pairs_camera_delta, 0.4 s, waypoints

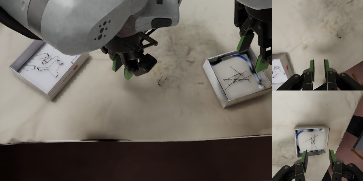R 220 -66 655, 7 59 80, 38 73 -57, 51. L -23 -45 687, 1 42 91, 77 57 -28, 25. Camera 689, -2 -38 -93

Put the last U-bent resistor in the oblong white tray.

R: position x=+12 y=-6 z=-14 rotation rx=+0.5 ry=+0.3 rz=-0.7 grip=+9 | L: position x=+66 y=+12 z=+16 rotation rx=+0.5 ry=-1.8 rz=-4.1 grip=+1
